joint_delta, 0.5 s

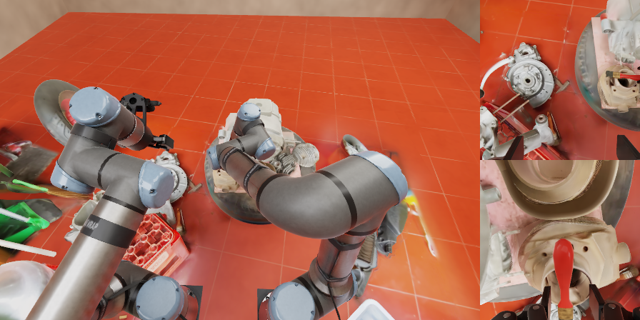R joints -61 -103 -107 -49 99 130, 557 22 384, 10 23 -97, -98 18 -6, 40. L joints 72 -126 112 -103 -81 -16, 378 246 648, 48 2 -88, 1 -100 -1, 87. Camera -107 -43 1183, 64 3 -77, 4 -100 0

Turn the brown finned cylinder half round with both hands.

R546582378600379551499
